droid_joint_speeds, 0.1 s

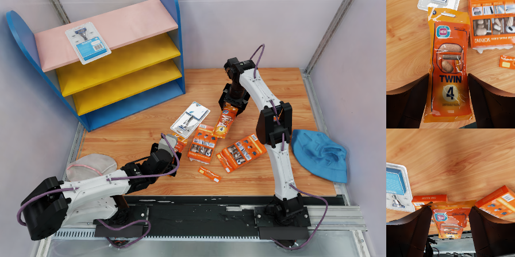R joints 18 141 136 -80 0 44, 437 -131 89, 8 3 -100, -42 -91 -6, 64. L joints -54 60 21 -3 -26 -20, 209 129 74, 74 -28 -61, -37 -93 -3, 65. Camera -159 2 961, 50 3 -86, 1 -100 -3

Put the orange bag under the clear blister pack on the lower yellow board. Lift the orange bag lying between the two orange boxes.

[0.39, -0.81, -1.47, 0.65, -0.31, 1.71, 0.75, 0.72, -0.71, -0.02, -0.32, -0.19, 0.18, 0.73]
